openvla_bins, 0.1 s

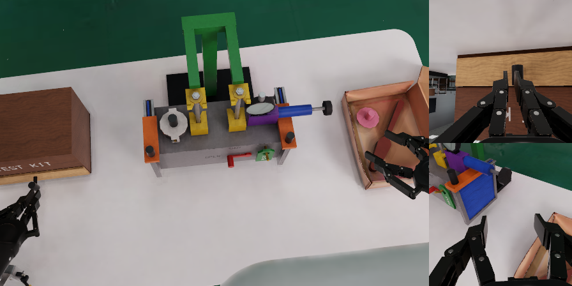R 326 5 820, -64 -46 61, 71 -66 24, 59. L -409 120 940, 12 -58 81, -99 -14 5, 10. Camera 980, 0 -34 -94

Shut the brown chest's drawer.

128 128 128 128 128 128 147 128 135 118 128 128 129 125
